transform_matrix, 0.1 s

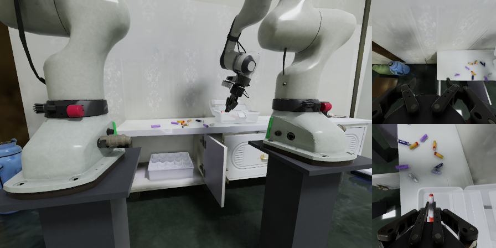R 462 -305 397, 21 32 -92, 98 -13 18, 15. L 346 364 721, 48 1 -88, 1 -100 0, 88. Camera -405 121 498, 96 -19 -19, -19 -98 0
right matrix: 0.063 0.975 0.211 0.462 0.938 -0.130 0.321 -0.305 0.341 0.178 -0.923 0.397; gripper: 0.015
left matrix: 0.877 0.011 0.481 0.346 0.009 -1.000 0.006 0.364 0.481 -0.001 -0.877 0.721; gripper: 0.088

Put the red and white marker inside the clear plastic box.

right matrix: 0.069 0.973 0.219 0.465 0.939 -0.137 0.315 -0.308 0.337 0.184 -0.923 0.391; gripper: 0.000
